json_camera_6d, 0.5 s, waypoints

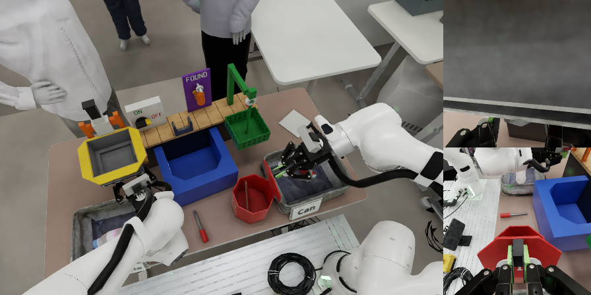R 171 77 804, -81 49 32, -31 -82 48, 15. L -324 78 887, -60 -67 44, 80 -52 30, 56. Camera 988, 0 -50 -86
{"right": {"position": [0.171, 0.077, 0.804], "rotation": [-0.500, -0.284, -0.818, -0.313, -0.822, 0.477], "gripper": 0.015}, "left": {"position": [-0.324, 0.078, 0.887], "rotation": [-0.029, -0.531, -0.847, 0.799, -0.522, 0.300], "gripper": 0.056}}

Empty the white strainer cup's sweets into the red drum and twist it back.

{"right": {"position": [0.171, 0.077, 0.804], "rotation": [-0.499, -0.282, -0.820, -0.319, -0.820, 0.475], "gripper": 0.000}, "left": {"position": [-0.316, 0.094, 0.895], "rotation": [-0.027, -0.529, -0.848, 0.802, -0.518, 0.298], "gripper": 0.016}}
